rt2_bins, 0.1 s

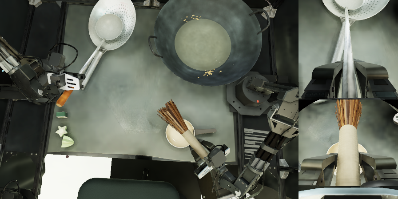R -247 -207 119, 67 60 -44, 67 -74 0, 33. L 5 269 109, 59 -38 -71, -20 -92 33, 12. Camera -284 -27 1012, 22 1 -98, 6 -100 1

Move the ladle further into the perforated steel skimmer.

0 128 128 128 128 128 128 255 128 128 128 128 128 128 255
